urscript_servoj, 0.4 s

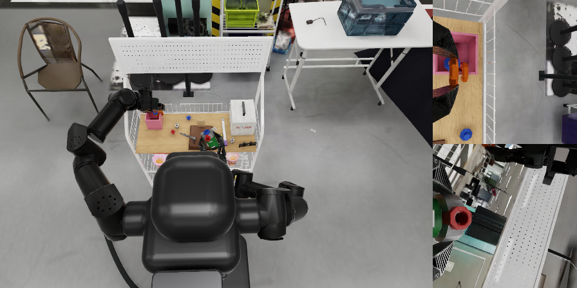R joints -22 -36 75 -89 1 -18 -59, 483 -45 183, 89 31 34, 15 -89 42, 60. L joints -72 37 -69 -68 116 53 51, 650 223 176, 50 -1 -87, 0 -100 2, 35. Camera -196 -49 1268, 50 -3 -87, -3 -100 2
servoj([-0.3760, -0.6237, 1.3127, -1.5560, 0.0120, -0.3191, -1.0343]) # right
rq_move(93) # right
servoj([-1.2644, 0.6433, -1.2047, -1.1894, 2.0268, 0.9211, 0.8874]) # left
rq_move(160) # left

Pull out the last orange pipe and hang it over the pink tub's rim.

servoj([-0.3760, -0.6248, 1.3119, -1.5571, 0.0108, -0.3191, -1.0325]) # right
rq_move(204) # right
servoj([-1.2437, 0.6386, -1.2181, -1.1891, 1.9914, 0.9028, 0.8558]) # left
rq_move(255) # left
